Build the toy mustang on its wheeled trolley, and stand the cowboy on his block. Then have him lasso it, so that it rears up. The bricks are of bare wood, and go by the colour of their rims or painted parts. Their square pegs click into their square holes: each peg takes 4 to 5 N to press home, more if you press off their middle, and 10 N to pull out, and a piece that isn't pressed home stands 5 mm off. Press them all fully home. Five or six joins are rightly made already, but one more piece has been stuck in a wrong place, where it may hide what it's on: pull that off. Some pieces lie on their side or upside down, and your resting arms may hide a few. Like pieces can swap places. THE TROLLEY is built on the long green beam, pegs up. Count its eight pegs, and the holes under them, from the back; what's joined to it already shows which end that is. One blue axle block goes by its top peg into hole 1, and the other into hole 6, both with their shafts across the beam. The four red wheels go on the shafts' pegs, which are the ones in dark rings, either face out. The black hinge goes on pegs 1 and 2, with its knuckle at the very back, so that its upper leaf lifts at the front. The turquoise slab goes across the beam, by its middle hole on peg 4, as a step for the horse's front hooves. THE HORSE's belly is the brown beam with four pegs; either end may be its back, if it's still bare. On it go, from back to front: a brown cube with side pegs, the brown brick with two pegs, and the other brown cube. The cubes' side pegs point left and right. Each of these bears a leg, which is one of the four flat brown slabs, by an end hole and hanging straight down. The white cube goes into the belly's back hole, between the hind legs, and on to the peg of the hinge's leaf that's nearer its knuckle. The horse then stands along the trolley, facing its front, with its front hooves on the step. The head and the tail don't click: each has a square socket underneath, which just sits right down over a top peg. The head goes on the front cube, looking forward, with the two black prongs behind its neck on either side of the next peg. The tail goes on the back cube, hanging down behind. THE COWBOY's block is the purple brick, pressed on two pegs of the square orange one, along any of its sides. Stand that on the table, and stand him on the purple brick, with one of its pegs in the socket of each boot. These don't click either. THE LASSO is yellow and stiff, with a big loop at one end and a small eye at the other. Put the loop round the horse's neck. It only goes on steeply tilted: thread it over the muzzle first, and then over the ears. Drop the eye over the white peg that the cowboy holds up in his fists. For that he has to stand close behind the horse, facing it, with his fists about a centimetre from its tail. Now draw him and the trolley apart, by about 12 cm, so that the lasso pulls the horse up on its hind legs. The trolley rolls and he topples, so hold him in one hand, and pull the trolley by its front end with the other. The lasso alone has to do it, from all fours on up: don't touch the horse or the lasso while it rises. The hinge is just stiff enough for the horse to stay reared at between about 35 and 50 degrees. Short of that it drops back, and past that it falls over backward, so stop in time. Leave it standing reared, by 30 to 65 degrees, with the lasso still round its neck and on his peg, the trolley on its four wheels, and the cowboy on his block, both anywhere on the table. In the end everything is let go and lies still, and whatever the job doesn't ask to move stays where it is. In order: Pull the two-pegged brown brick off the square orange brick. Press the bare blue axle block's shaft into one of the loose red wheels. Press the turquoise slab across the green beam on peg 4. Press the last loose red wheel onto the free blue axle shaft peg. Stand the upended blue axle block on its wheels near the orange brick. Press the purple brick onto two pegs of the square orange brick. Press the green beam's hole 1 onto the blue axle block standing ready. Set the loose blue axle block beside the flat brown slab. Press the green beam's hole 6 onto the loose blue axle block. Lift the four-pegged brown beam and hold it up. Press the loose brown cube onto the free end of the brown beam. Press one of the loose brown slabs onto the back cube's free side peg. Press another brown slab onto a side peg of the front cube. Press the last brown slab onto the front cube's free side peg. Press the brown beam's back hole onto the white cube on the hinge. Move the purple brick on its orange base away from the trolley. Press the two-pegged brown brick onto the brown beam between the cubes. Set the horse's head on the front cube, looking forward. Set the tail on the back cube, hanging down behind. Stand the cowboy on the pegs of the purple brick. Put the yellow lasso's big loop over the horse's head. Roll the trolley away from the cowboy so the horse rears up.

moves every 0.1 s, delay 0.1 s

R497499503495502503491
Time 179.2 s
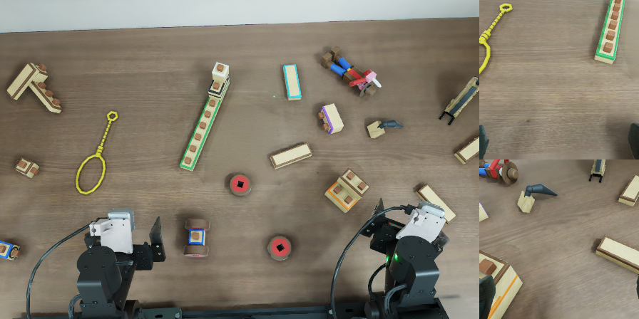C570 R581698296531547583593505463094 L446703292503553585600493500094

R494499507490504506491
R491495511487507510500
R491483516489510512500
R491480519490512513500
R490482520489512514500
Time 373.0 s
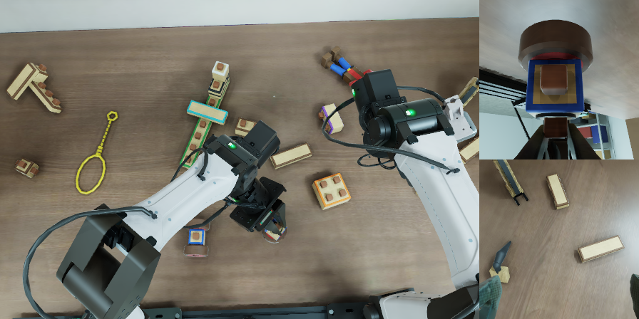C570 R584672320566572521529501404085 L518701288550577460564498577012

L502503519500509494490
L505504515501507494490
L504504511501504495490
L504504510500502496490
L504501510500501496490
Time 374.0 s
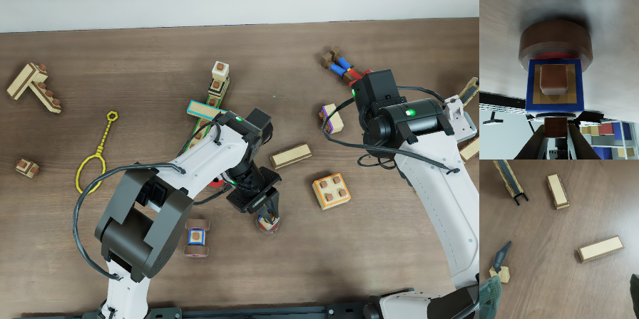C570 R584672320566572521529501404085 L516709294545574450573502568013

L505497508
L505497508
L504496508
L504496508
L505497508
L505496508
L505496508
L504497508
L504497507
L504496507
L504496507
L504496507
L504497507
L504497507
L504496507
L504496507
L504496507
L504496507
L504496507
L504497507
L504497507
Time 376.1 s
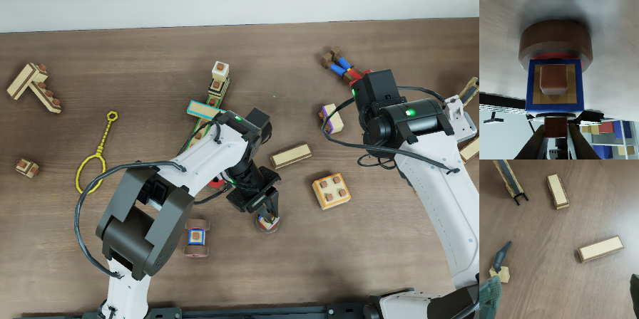C570 R584672320566572521529501404085 L516710295545574450574501568013

L504496506
L504496506
L504497506
L503496506
L503496506
L502499503500500499514
L500501500500500500512
L500501500500500500509
hold
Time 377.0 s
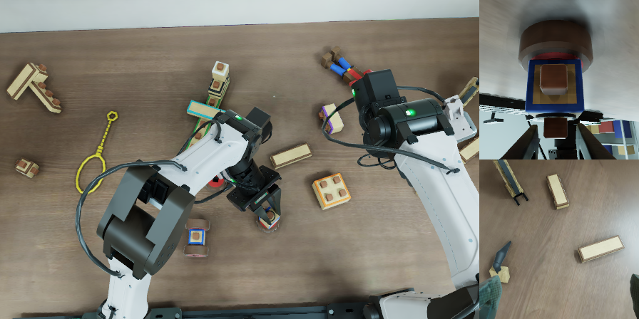C570 R584672320566572521529501404085 L516710295545573450574501568024

L495489507501500500500
L490479514503501499500
L488470523506501498500
L488466529509501497500
L482476527513506501500
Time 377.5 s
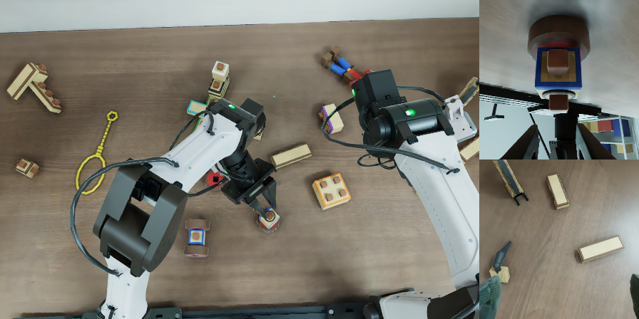C570 R584672320566572521529501404085 L513704298546573450573501568024

L477486525517510505500
L474495522520513509540
L472499521521514511540
L471500521522514511528
L470498521522514511510
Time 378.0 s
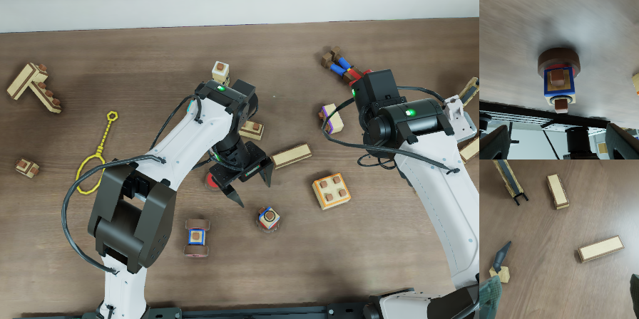C570 R584672320566572521529501404085 L505702306534584458581496558066

L471496522523514511505
L470494522524515511500
L469494520524515512500
L467496517522515513500
L466496518522514513500
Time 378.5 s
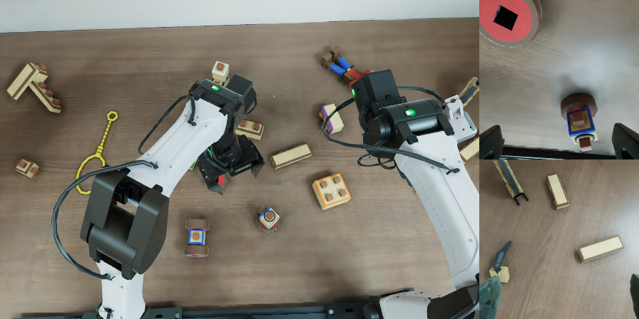C570 R584672320566572521529501404085 L496705314516596477591494540073

L467495518521514513500
L474492513516510510500
L480496509512507508500
L485501507510505506500
L487503505508504505500
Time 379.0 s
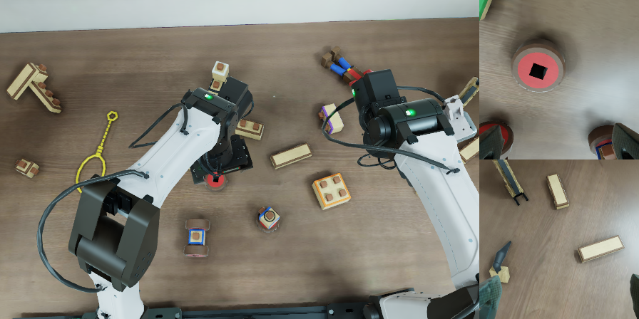C570 R584672320566572521529501404085 L489707318505600492596498528073

L488501504507503504500
L490499504507502503500
L490498504507502503500
L491497504506501503500
L491496504506501502500
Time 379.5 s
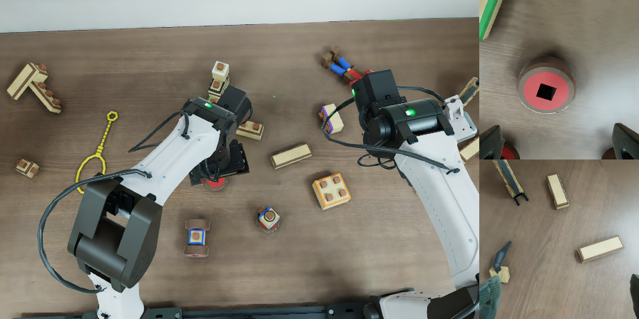C570 R584672320566572521529501404085 L487712319502600496597500525073

L492495504506501502500
L492493503505501502500
L493491503505501502500
L494490504505500501500
L494490503505500501500
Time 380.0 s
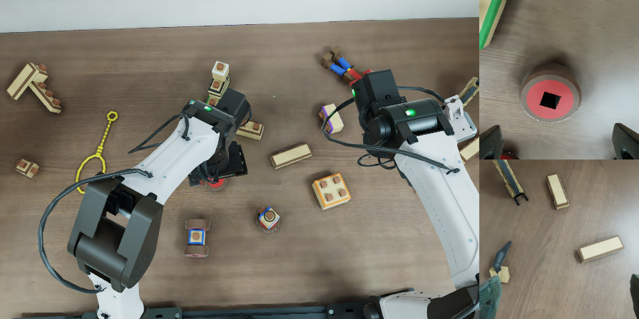C570 R584672320566572521529501404085 L486714319500600497597500523073

L495489503505500501500
L495489502504500501500
L495489503504500501500
L495489503504499501500
L495489503504499501500
L495489503504499501500
L495489503505499501500
L495489503504499501500
L495490502504499501500
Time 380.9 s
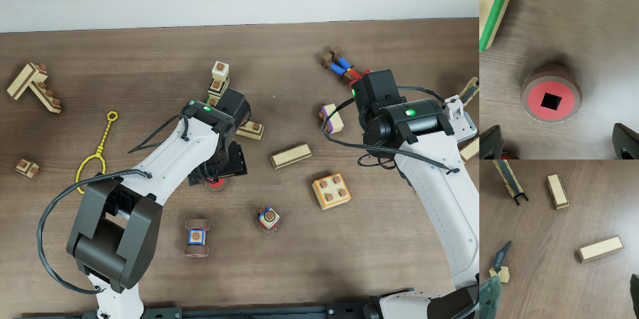C570 R584672320566572521529501404085 L486713319500600499597500523073

L496493502503499501500
L496493502
L496493501
L496493501
L496493501
L496493501
L497493501
L497494501
L498497501
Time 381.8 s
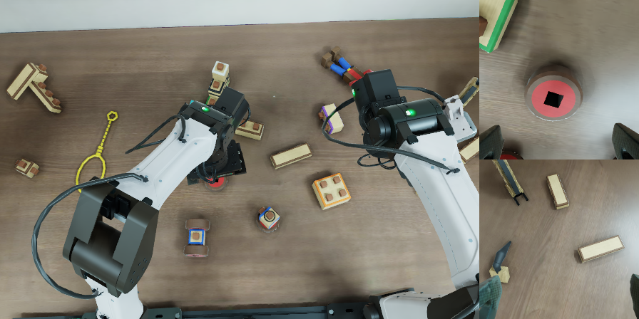C570 R584672320566572521529501404085 L486712320500600500597500523073

L498499500
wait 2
L498510501500501500500
L498519501501503500500
L498519500500503501500
L498519498499503501500
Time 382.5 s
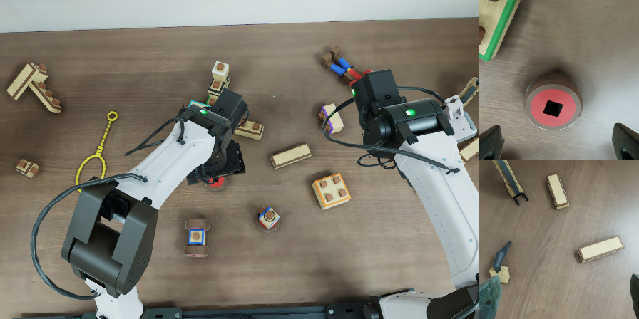C570 R584672320566572521529501404085 L485714321501600503597499522073

L499520500
L499522498498502502500
L498521497497502502500
L498519497497501502500
L498519496496501502500
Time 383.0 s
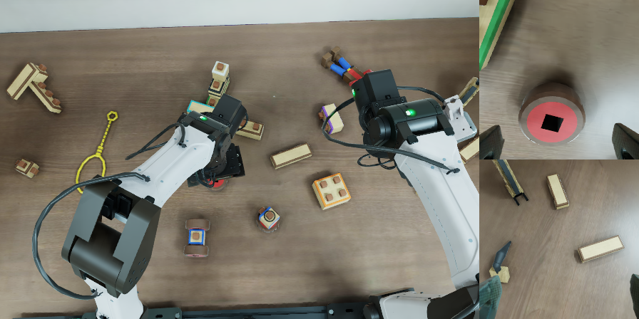C570 R584672320566572521529501404085 L485718321502600505598497521073

L498520497496501502500
L498522497496501502500
L498523496496501502500
L498520496496501502500
L498517496496501502500
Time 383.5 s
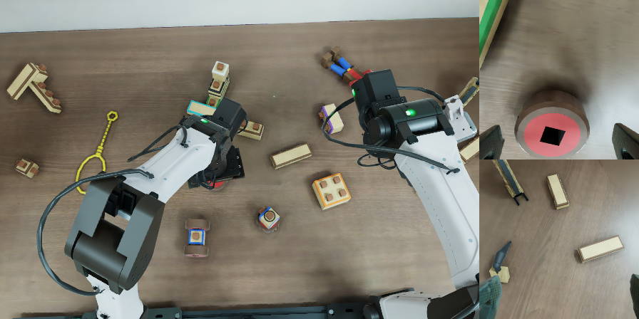C570 R584672320566572521529501404085 L485721321501600505598498521073

L499514497497501502500
L499513497497501502500
L498513497497501502500
L498513496497501502500
L498513496496501502500
L499513497497501502500
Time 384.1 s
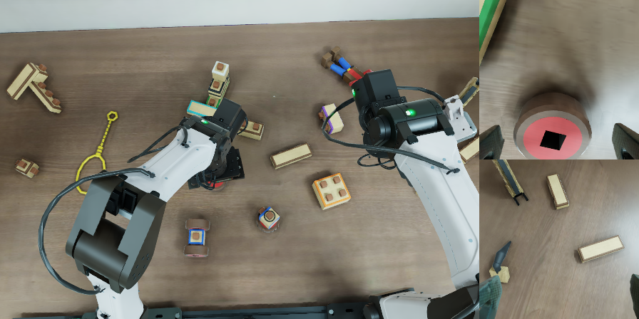C570 R584672320566572521529501404085 L485722321501600505598498521073

L499512497497501502500
L499512497497501502500
L499512497497501502500
L499512497497501502500
L499512497497501502500
L499512497497501502500
L499510497497501502500
L500506498
L501503500
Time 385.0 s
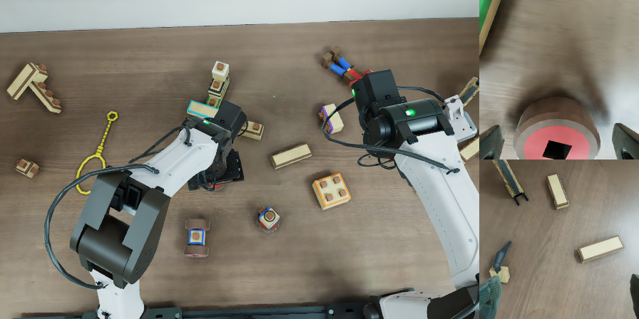C570 R584672320566572521529501404085 L485724320500600502598500521073

L501501500
hold
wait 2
L501500500500501500460
L500500501500501500460
L500500501500500500460
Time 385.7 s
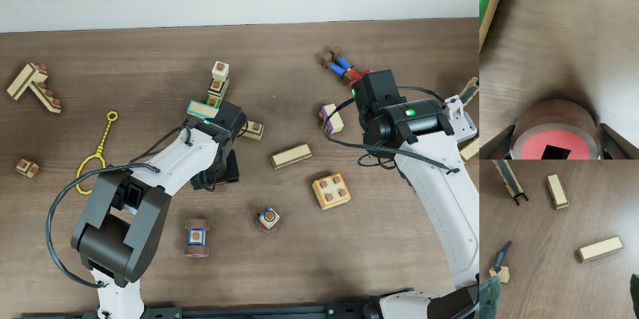C570 R584672320566572521529501404085 L484725320499600502598500521052

L501500501500500500460
L501500500500500500460
L501500501500500499460
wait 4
R514500495 L505488500501502499490
R528500489 L508476500502503499490
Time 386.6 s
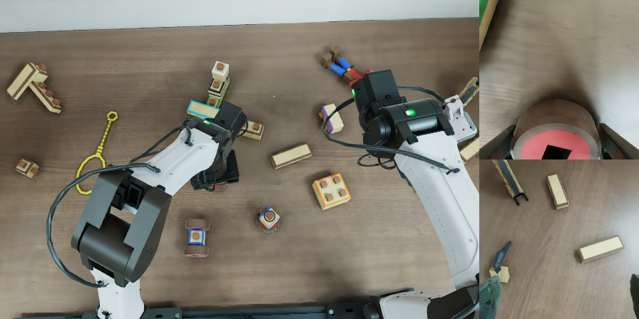C570 R585672320566572521529501404085 L484725320499600502598500520051

R530500487 L509472502503503498490
R530500484498498499500 L513462507506504496490
R532503485497496499500 L516453509508505495490
R527504486496496500500 L516454509509504495490
R528503485495495500500 L525456501508510495490
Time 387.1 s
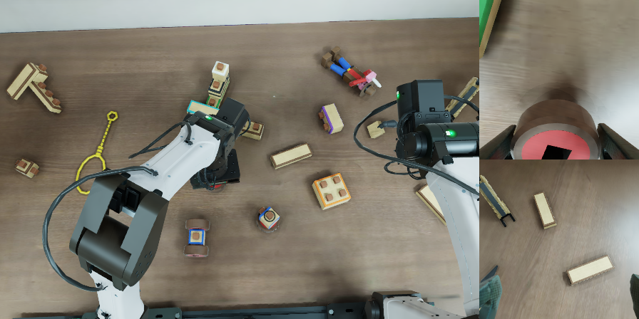C570 R600671314568570521525504403085 L486717319499600501599501516051

R530503486496495501500 L530460489506515496490
R526505486496496501500 L529466488505515496490
R513504492495494501500 L531465487505517496490
R502506498496494501500 L532464484505518496490
R498505501498496501500 L529467487505516496490
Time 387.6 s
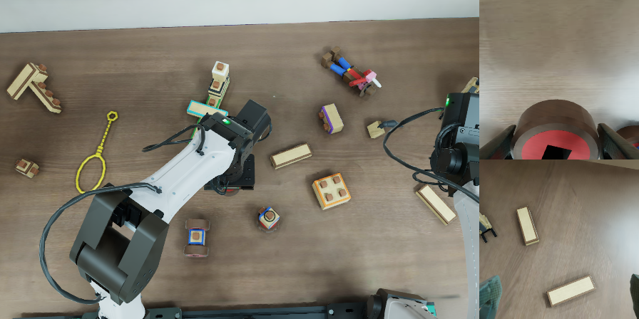C570 R609671310568570520526502404085 L494711313499600500600501499051

R498505500499497501500 L530466485504517495490
R498504500 L530465483503518496490
R499503500 L527469485504516496490
R499503500 L528472485503516495490
R499503500 L524475484502515497490
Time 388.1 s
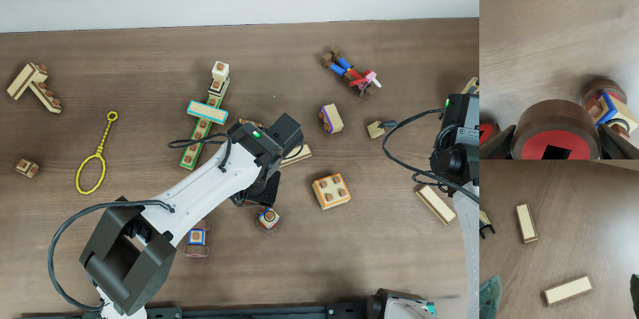C570 R609671310568570520528500404085 L504705305498600500597502476051

R499502500 L524475484501515497490
R499503500 L520480489502511496490
R499503500 L516489492501508496490
R499503500 L513496494501506497490
R499503500 L513499493501506497490
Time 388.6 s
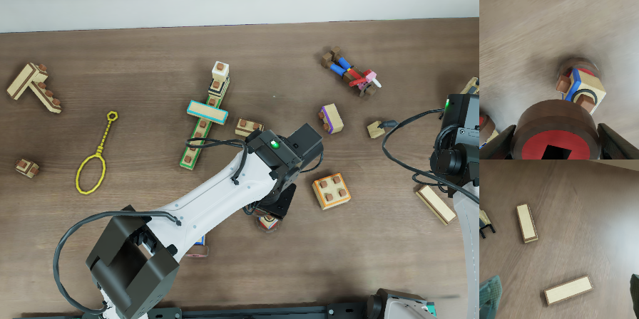C570 R609671310568570520529500404085 L510701300498600500593502462051

R499503500 L512501494501506498490
R499502500 L509503493500505499490
L507505492499504499490
L507507492499504499490
L506508491498504500490
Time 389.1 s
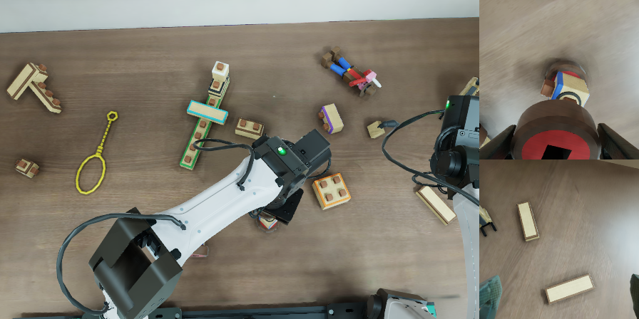C570 R608672310567571521530500404085 L513702299500600502590500457051

L504506492498503500490
L503504493
L502502494
L502501494
L502501494
L501501495
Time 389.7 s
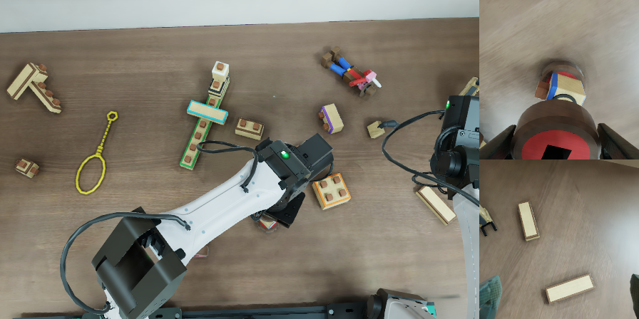C570 R608672310567571521530501404085 L514703298500600501589501455051

L501500496
L501500496
L502499497
L502500497
L502500497
L502499497
L502499497
L502499497
L502499497
L502499497
L502500497
L501500497
L501499498
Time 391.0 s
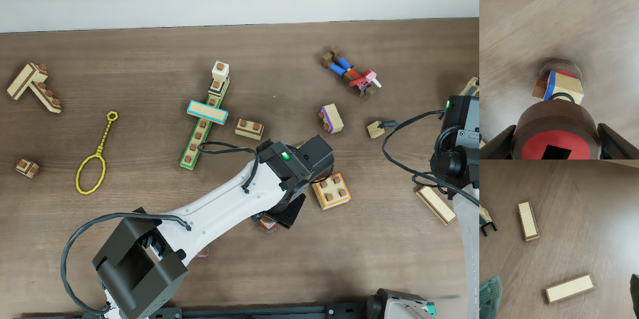C570 R608672310567571521530501404085 L514703298500600501589500454051

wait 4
L500498499500492500490
L500497499500484500490
L500496499500477500490
L501494500500473500490
L501493500500471499490
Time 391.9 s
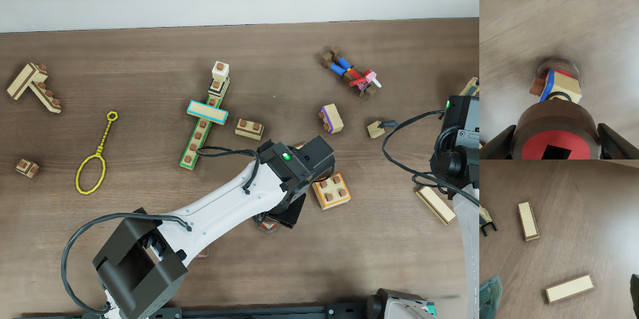C570 R608672310567571521530501404085 L514703297500600500594500465051

L502492501500469499490
L503495502501477498490
L504498503501485498490
L503500502501491499490
L503500502501495499490
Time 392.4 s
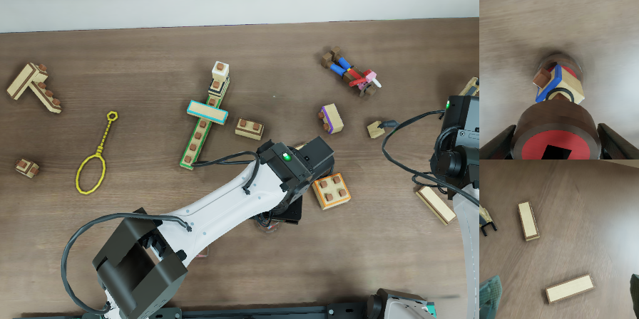C570 R608672310567571521530501404085 L514703297499600499600501490051

L502500502501496499490
L502500502501497499490
hold
hold
hold
